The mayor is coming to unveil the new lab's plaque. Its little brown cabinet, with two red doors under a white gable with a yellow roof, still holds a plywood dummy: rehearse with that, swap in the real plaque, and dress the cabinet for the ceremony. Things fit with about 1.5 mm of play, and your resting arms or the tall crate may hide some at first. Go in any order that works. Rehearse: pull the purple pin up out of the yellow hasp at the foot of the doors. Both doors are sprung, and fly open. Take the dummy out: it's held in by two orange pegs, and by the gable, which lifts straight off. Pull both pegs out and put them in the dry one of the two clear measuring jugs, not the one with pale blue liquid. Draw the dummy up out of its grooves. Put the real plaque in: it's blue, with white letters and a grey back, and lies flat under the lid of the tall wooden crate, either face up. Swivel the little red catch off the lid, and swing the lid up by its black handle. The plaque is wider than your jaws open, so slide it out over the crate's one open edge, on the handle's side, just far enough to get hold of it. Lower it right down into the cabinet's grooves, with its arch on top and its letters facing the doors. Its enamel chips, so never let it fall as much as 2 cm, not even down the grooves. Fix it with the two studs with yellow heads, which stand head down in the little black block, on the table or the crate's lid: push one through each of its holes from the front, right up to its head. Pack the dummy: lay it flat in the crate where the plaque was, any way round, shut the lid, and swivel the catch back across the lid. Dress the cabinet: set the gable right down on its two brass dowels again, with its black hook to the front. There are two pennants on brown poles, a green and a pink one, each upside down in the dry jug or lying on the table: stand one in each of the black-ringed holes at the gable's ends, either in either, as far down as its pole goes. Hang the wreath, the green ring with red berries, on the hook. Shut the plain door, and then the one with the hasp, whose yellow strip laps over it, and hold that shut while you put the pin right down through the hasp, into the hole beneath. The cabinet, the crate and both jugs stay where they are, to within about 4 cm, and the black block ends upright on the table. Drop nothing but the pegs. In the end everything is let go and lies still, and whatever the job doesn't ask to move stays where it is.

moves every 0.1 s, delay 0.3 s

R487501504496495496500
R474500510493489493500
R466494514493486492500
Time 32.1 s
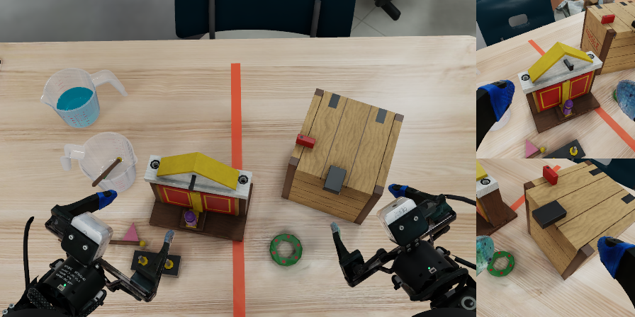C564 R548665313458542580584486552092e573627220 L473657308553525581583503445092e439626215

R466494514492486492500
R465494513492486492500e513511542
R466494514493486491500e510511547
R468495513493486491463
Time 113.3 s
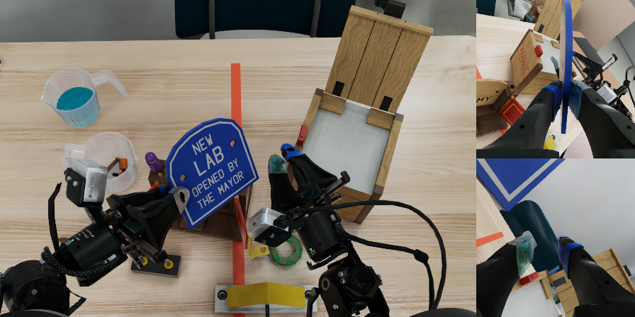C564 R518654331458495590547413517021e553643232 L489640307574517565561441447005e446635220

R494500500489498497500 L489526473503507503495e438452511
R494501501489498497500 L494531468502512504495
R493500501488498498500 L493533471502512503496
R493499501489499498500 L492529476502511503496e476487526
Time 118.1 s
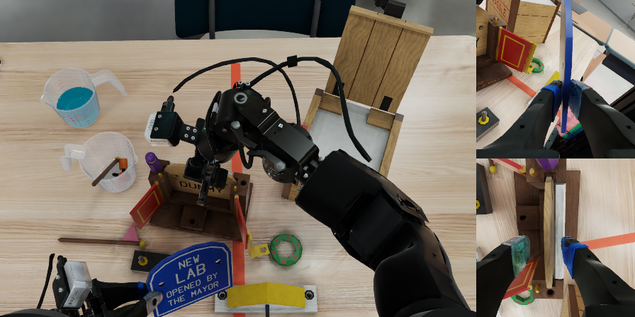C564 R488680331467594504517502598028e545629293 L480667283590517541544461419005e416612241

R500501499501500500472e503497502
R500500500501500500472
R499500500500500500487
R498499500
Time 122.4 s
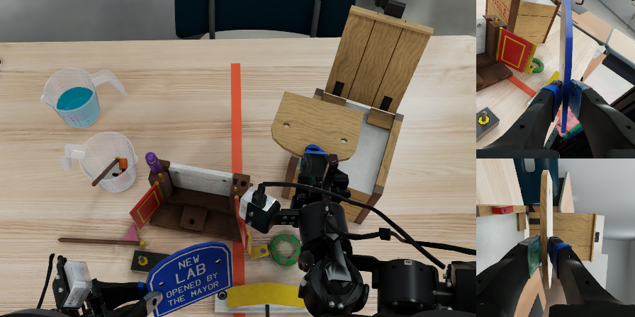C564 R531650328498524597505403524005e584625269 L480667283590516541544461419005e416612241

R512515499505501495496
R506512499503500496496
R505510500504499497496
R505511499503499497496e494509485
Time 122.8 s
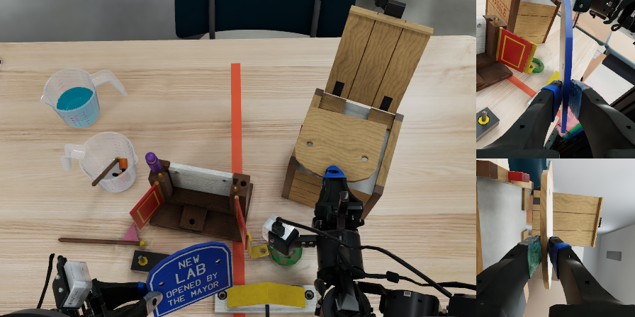C564 R539661326502512599494401512005e584629262 L480667283590516541544461419005e416612241

R503509499502500498496e494510482
R503508500502501498496
R502506501
R502505501
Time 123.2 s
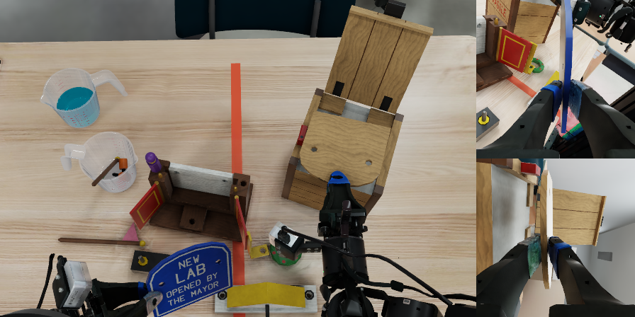C564 R541665326501508600490401508005e583630259 L480667283590516541544461419005e416612241

R502505500502499499496e495506489
R501505500502499498496e494507487
R502504499
hold
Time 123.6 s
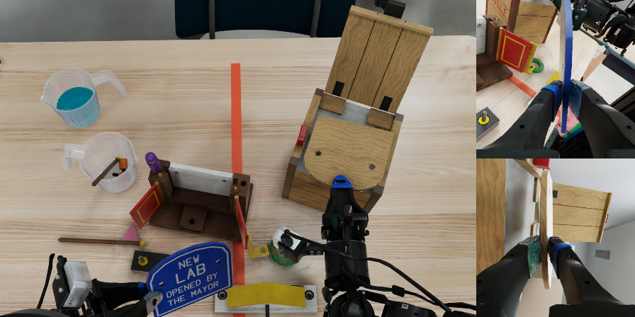C564 R543668326501506600488401506005e581632256 L480667283590516541544461419005e416612241

R498499501
R498499501
hold
hold
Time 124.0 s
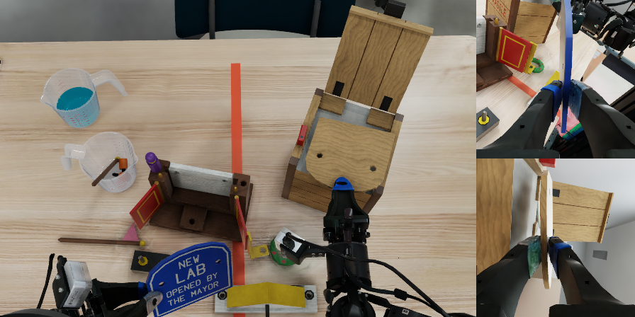C564 R544669326502506600486401506005e580633253 L480667283590516541544461419005e416612241

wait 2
R500507499500501500496
R500513499
R500512499500502500496
R499509500
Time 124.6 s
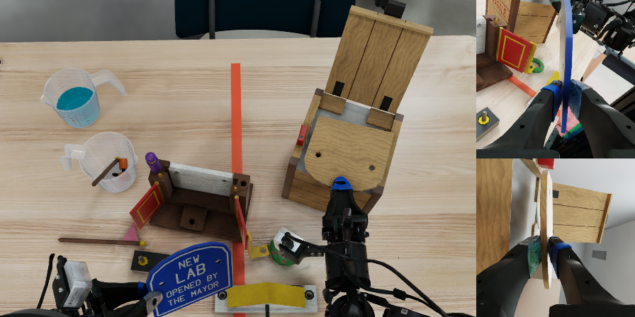C564 R543670326501505600487401505005e580634253 L480667283590516541544461419005e416612241

R497509500
R496506501
R494503502
R496503502501500504496
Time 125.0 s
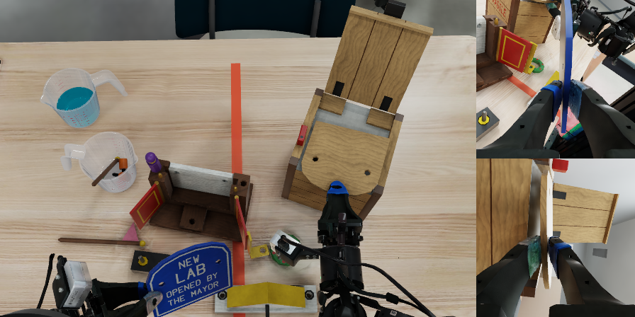C564 R543674326503505600487401505005e577636253 L480667283590516541544461419005e416612241

R500505501503500507496
R500506500503500508496e492506495
R501506500503500508496e491506494
R500504500502500505496
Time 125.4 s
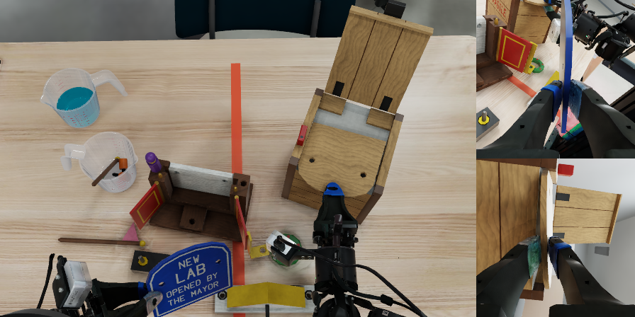C564 R541675326504503600491400504005e574638254 L480667283590516541544461419005e416612241

R500502500
R500501500499500500518
R500500500500500500518
R500500500500500500512
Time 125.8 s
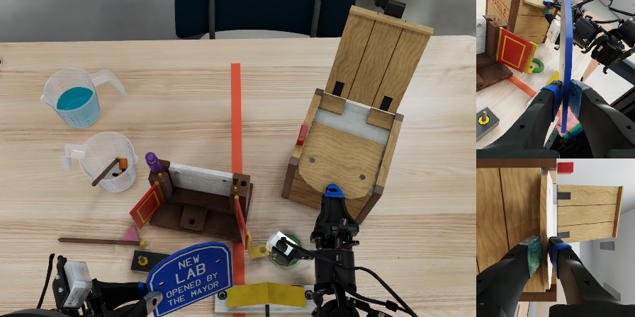C564 R542677326503500600500400500005e572640252 L480667283590516541544461419005e416612241

hold
hold
hold
hold
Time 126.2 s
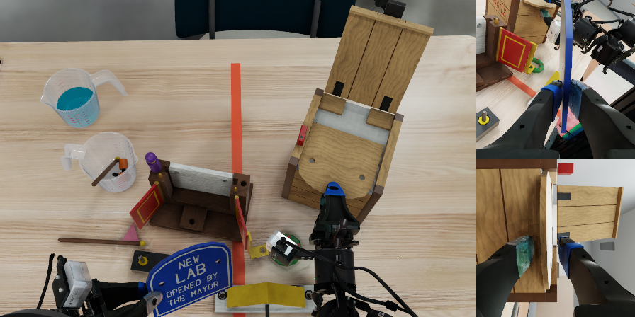C564 R541677326503500600500400500021e572640252 L480667283590516541544461419005e416612241

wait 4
R494500486
R489500472
R486503474492497502500
R486504483485495502500
R489500490483493502500
R489498493483493502500
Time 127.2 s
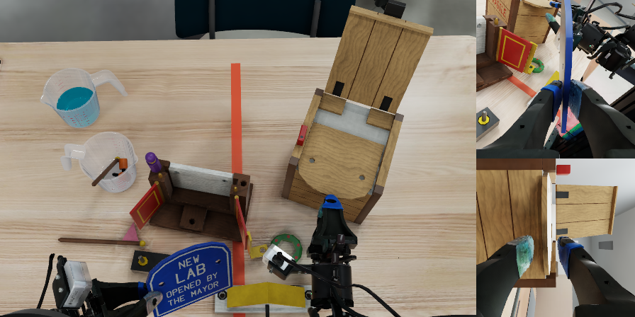C564 R539678320503502600500400502021e573639249 L480667283590516541544461419005e416612241

R488496493483493502500e516486496
R488494494483493502500e515486497 Le498498506
R490491495483493503500 Le498498507
R490488497483493503500
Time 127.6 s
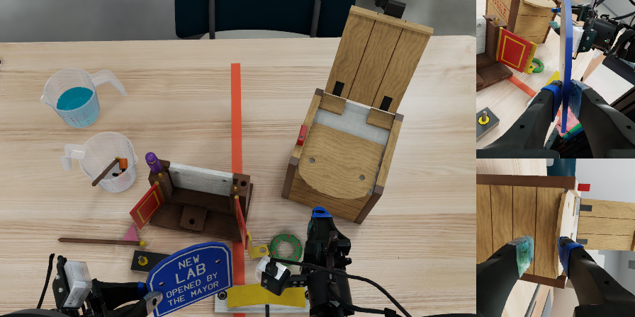C564 R535679315494527596500404527021e579635248 L480667283590516541544461419005e416612241

R490483499484493502500
R489481500484493502500
R488479500484493503507 L512499492504504504496
R488476501484493503507 L524499485507507507495
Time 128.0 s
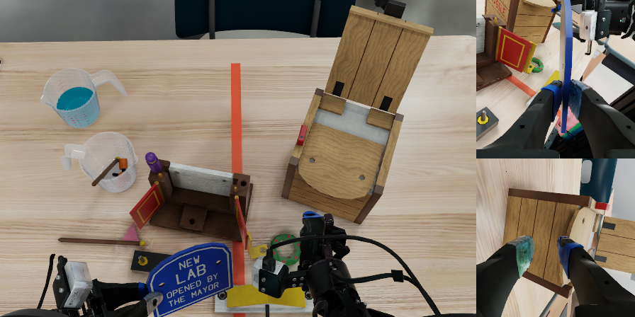C564 R531677312485552584498415552021e584629249 L480668283590517541544461419005e415611242

R489473502484493502500 L524495491512509504495
R489471503485494502500 L517493502515509502496
R488468504486494502500 L513492518518508500496
R485465504485493503500 L512491527519508499496
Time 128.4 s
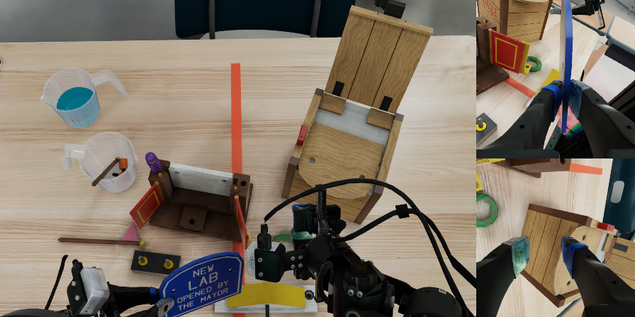C564 R526670311476572565495432573028e587626255 L485668280591520537541471414005e415612242

R483463506487494503500 L511492534518507498495
R484464507489495503500 L511492537517506498496
R488475506491496502500e497481536 L509493530512504498496
R489479506493497501500e498477533 L509493530511503498495
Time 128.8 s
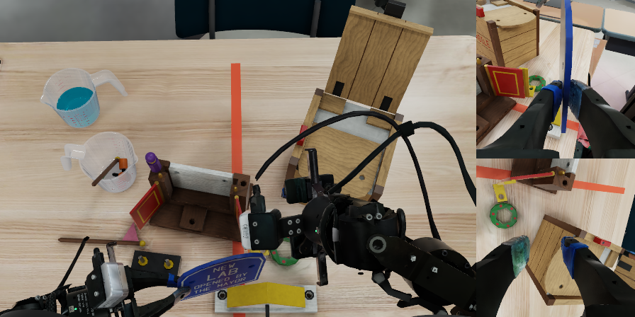C564 R521658310469586542489453588028e584626266 L490665286595514528529493405005e418617244

R488482502492498501500 L510495531512504499496
R487482504493499501500 L510494532511504498495
R489487502495499501500 L507495524508503498496e507507522
R496494502e503483510 L506496519506502499495e504503521
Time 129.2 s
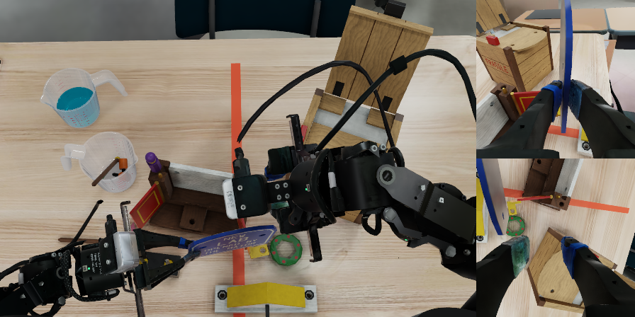C564 R515648311464589527484466593028e581621280 L493663298597508524523511403005e421625249

Re507482504 L506497516506502500495
R503501501 L506497515505502499495
L505498512504502499496
L504498509503502500495
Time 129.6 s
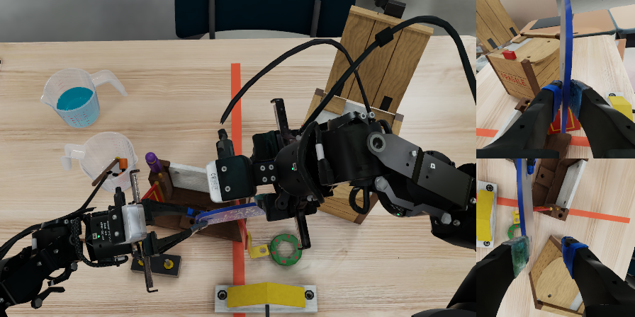C564 R511643311462590521482470594028e578616287 L495662307598505521519521404005e424629256

Re506484502 L504498508503501499496
Re508481502 L504498507e501497513
R502500501 L504499507502501500496e500496514
L504499506503502501495
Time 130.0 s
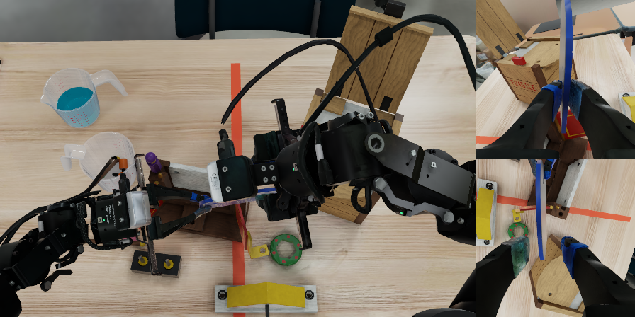C564 R511643311462590521482471594028e579614287 L497661312598503520518527405005e426630260

L502499506
Re505485501 L502499503
Re504486501 L502499500
R502500502
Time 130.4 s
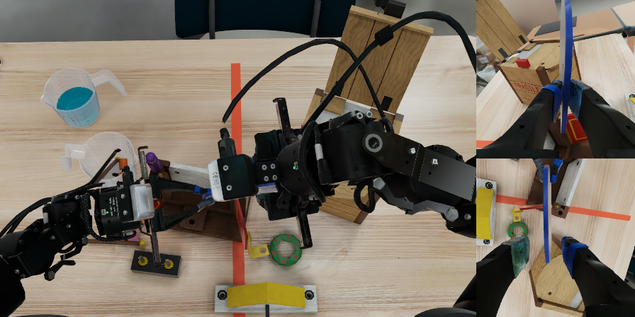C564 R511643311463590521483471594028e581610287 L497661315598503519517529406005e427630263

hold
hold
hold
hold
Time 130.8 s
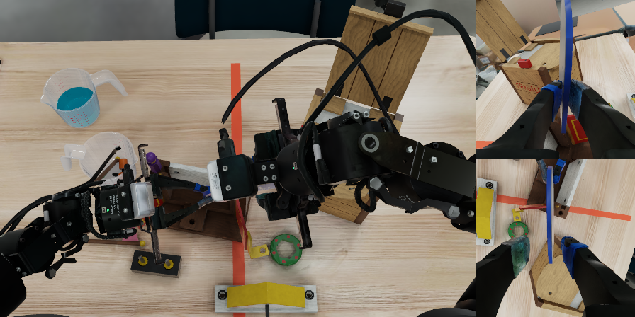C564 R511643311463590521483471594028e581608288 L498661315598503519517529406005e427630264

hold
hold
R498507502499500501500
R496512503
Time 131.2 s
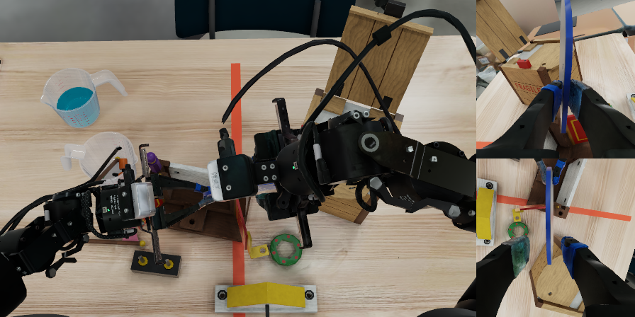C564 R511643311463590521482471594028e582607288 L498661315598503518517529406005e427630264

R496514502
R495508500
R495506500
R495506501
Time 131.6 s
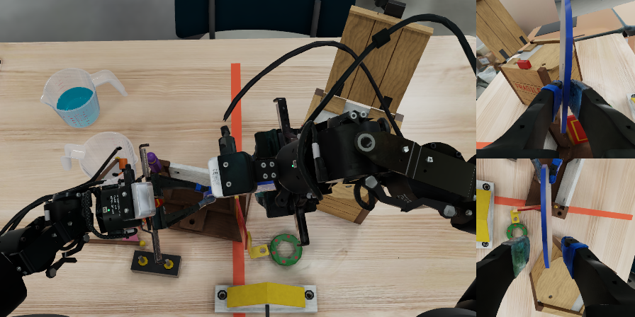C564 R511646313462590521485471595028e581608288 L498661315598503518517529406005e427630264

R496508500499499501500
R495508500
R496508500
R495507500
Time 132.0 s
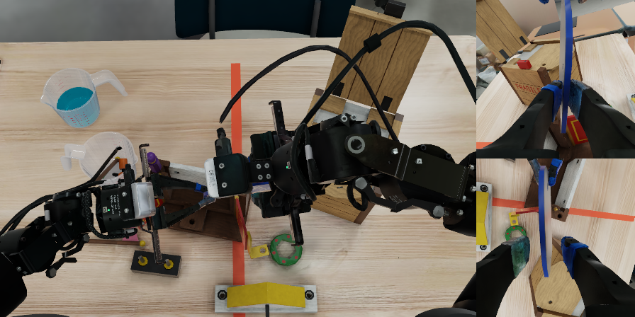C564 R510649314462590521485471595028e580610288 L498660315598502518517529406005e427630264

R496504499
R497502499
R498501499499498500472
R498500498499498500472
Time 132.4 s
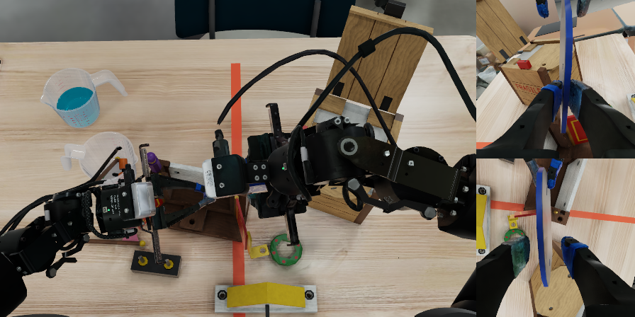C564 R509651314462590521485472595028e580611288 L498660315598502518517529406005e427630264

R497500498500498500486
R498500499
R498500498
R498499499
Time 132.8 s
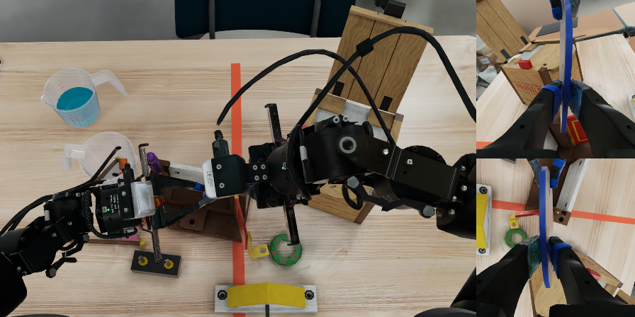C564 R509652314462590520484473595005e580611288 L498660315598502519518529406005e427630264

R498500499
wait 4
L500500500500501500518
L500500500500501500518
L500500500500500500513
R503500501
R503500501 L499502500
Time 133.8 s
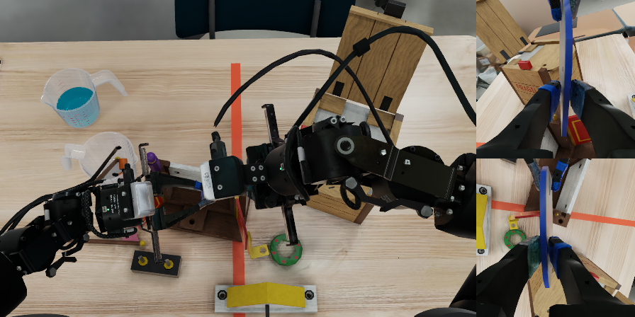C564 R508651314461590520483472594005e579612288 L498660315598502518517530406014e427630264

R502500501
hold
L488500498
L477500496
R493501509496506499496 L467503491
R485502518492511499496 L465505487501498502500
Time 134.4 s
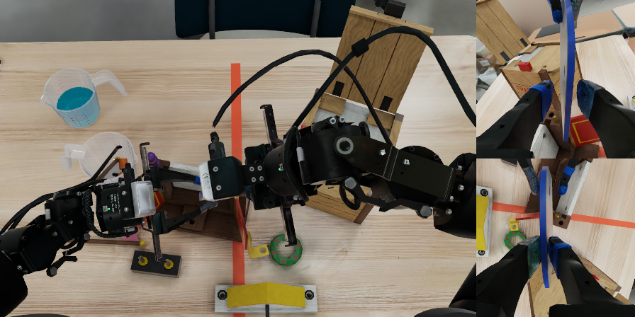C564 R508651314461590519483472595005e579612289 L498659315598501518517530406022e427629264

R487500515495507500496 L478505491
R489501516495507499496 L482506488501499502500
R485501521492511499496 L480504483502499502500
R479501525491512499496 L484505488
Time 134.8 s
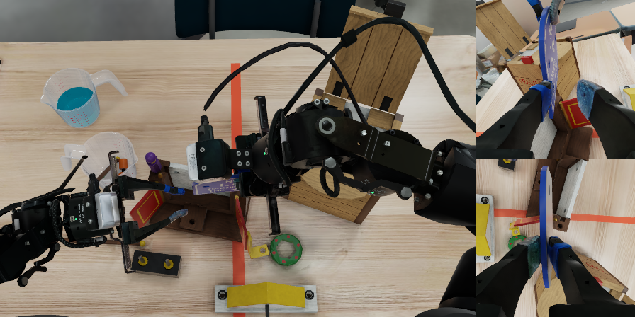C564 R504652317463592516490479597005e574612293 L487660311598501519517531406022e423625261

R482503523491511499496 L495502495
R488502515494508499496
R491504511496507499496
R490505510496506499496
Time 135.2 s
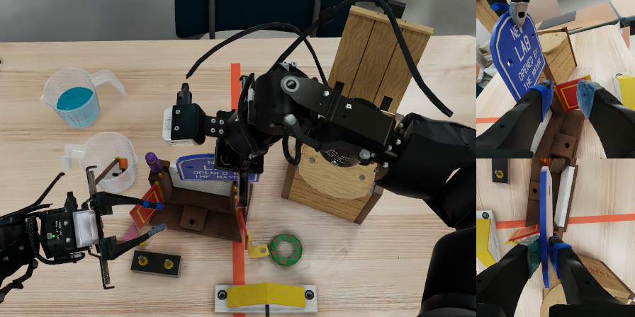C564 R498653324467594510503490599005e564612298 L481661307598504520518532407022e420622258

R490505509496506499496
R493503508496505500496
R495503506497504500496
R496504504
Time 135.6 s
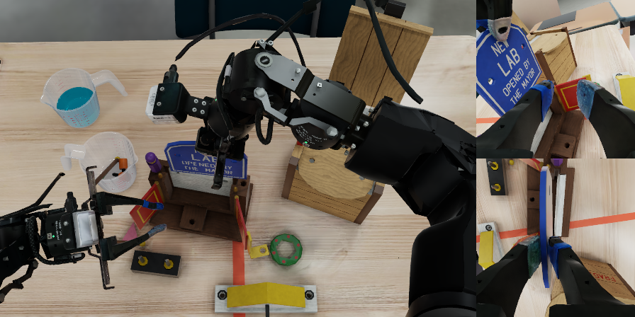C564 R493655329469595507513497599005e557612301 L481662307598504520518533407022e420622258

R495504502
R496504501
R496503501
R497503501
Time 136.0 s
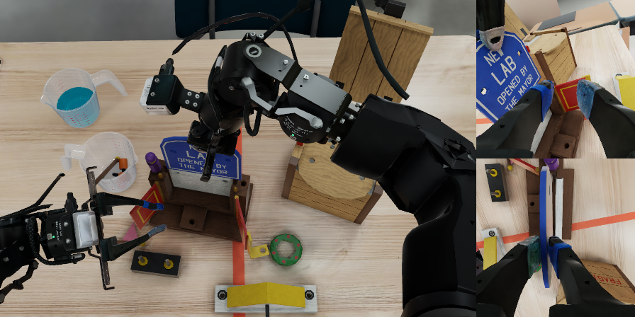C564 R492656330470595504517501598005e554612302 L481662307598504520518533407022e420622258

R497503501
R497502501 Le499497504
R497502500 Le499496504
R497502500
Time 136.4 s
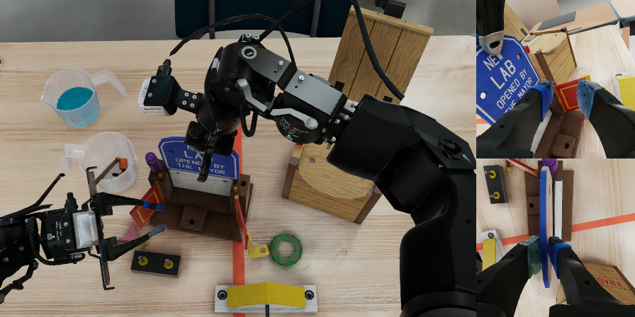C564 R491657331470595505518501598005e553612302 L481662307598504520518533407022e420622258

R498501500 L498498502
hold
hold
hold
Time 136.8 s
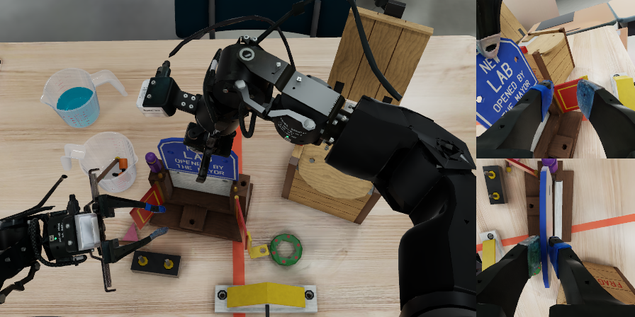C564 R491658331470595505518501598005e553612302 L481662306598504519517532407022e420622258

hold
hold
hold
hold
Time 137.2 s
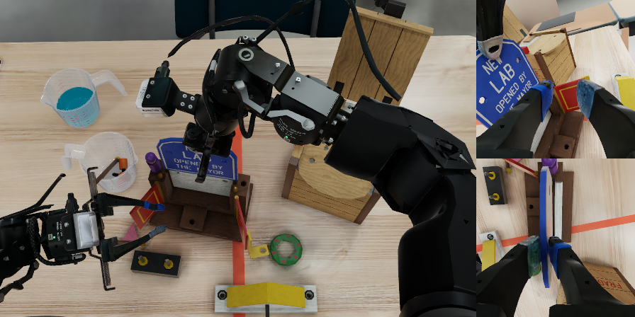C564 R490658331470595505518501598005e552612302 L481661307598504520518533407022e420621259

R500503501
R499506501
R499507500
R499506500
R499505501
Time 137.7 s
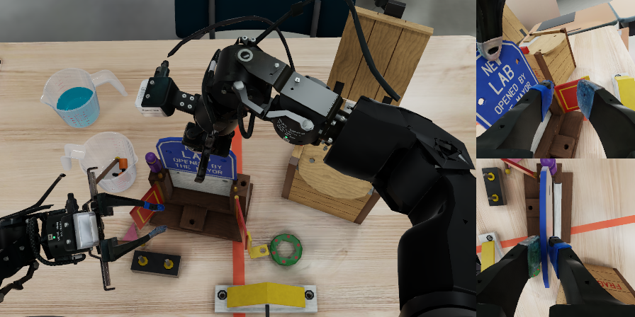C564 R490659331470595505518500598005e552613302 L481661307598504520518533407022e420621259

R500505500
R500504499
R500504500
R500504500
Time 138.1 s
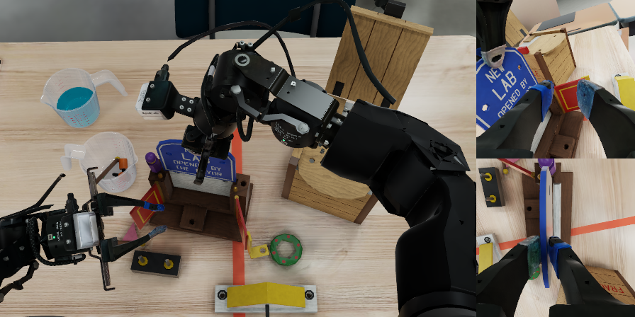C564 R490661331470595505518500598005e552614301 L481661307598504520518533407022e420621259

R500505500
R500506499
R500506499
R500504500e498507497
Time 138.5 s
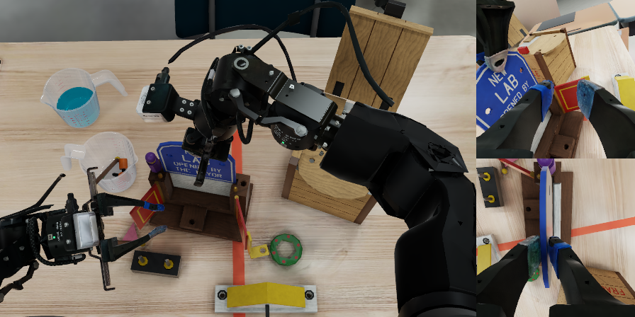C564 R490663331470595505518500598005e551614301 L481661307598504520518533407022e420621259

Re498506498
hold
hold
hold
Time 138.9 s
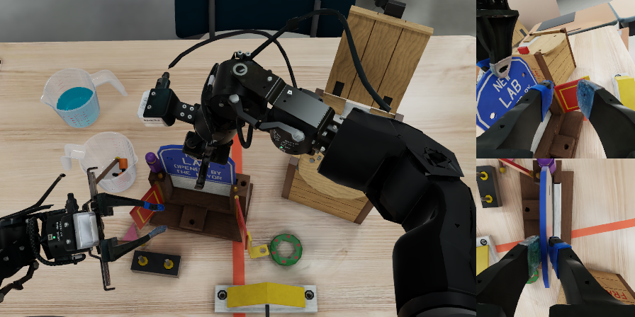C564 R489665331470595505518500598005e551616300 L481661307598504520518533407022e420621259

hold
hold
hold
R500511499
R501523499
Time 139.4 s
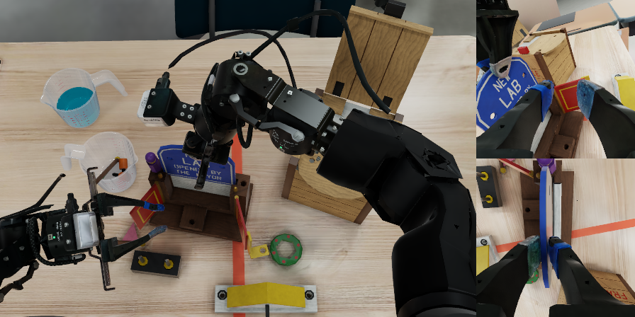C564 R489665331470595505518500598005e551617300 L481661307598504520518533407022e420621259

R501527499
R501523499
R500518499e495514493
R500511499e496512493
R500509498
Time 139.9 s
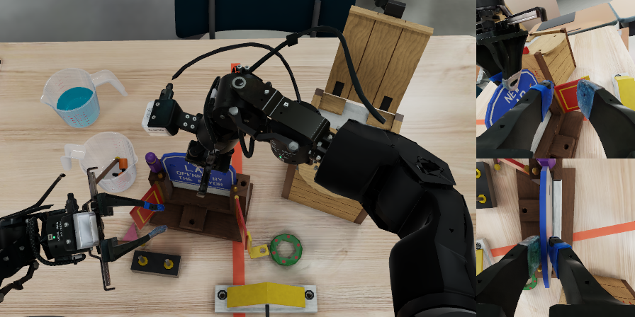C564 R490672331470595505518500598005e550619299 L481661307598504520518533407022e420621259

R500509498
R500510499
R500509499
R500508499
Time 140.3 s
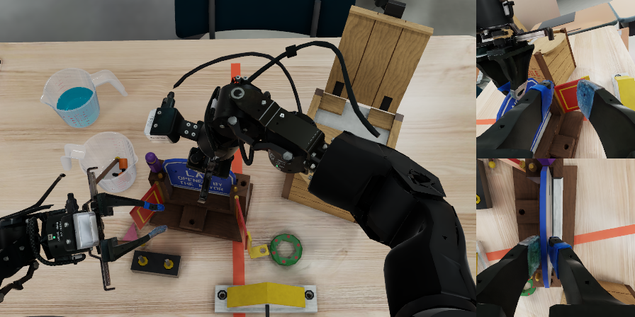C564 R490677331470595505518500598005e549623297 L481661307598504520518533407022e420621259

R501508499
R500508499
R500506499e498506496
R500503499e499505496
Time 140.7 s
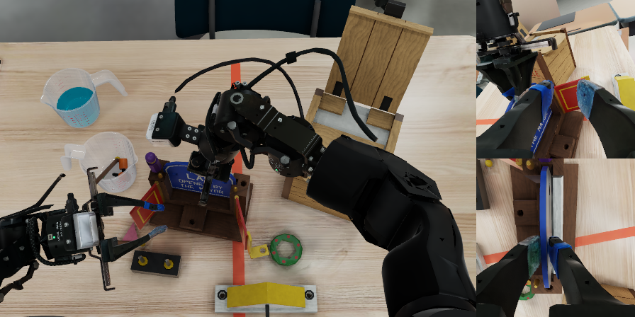C564 R490680331469595505518500598005e548624296 L481661307598504520518533407022e420621259

hold
hold
hold
R500501499500500500520
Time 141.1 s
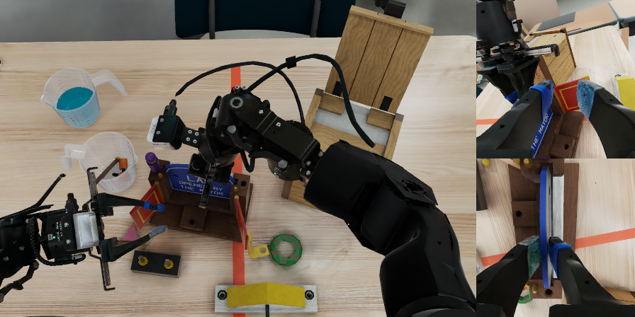C564 R490681331469595505518500598005e548625295 L481661307598504520518533407022e420621259

R500501499500500500520
R500500499500500500513
hold
hold
hold
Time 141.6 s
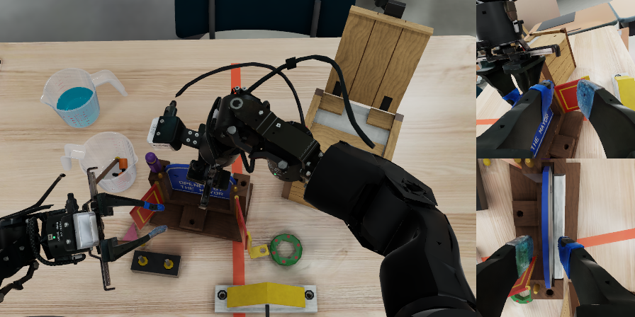C564 R490682331469595505518501598023e548625295 L481661307598504520518533407022e420621259

hold
R501482500
R502464500
R506464500501507505500
R513474497500513508500
R519488492499516507500
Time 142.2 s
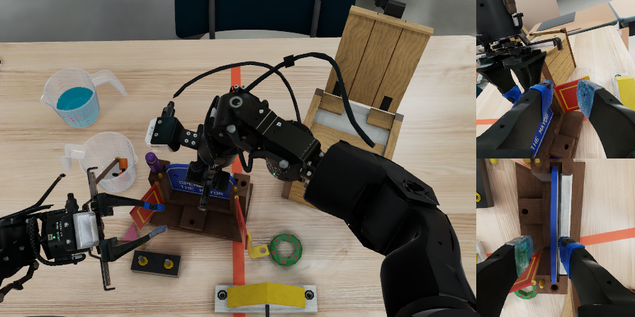C564 R490678329470595504517502599023e549625295 L481661307598504520518533407022e420621259

R517493491501517507500
R516497491503517506500e528503485
R516499493503517505500e525501485
R516501493503517503500
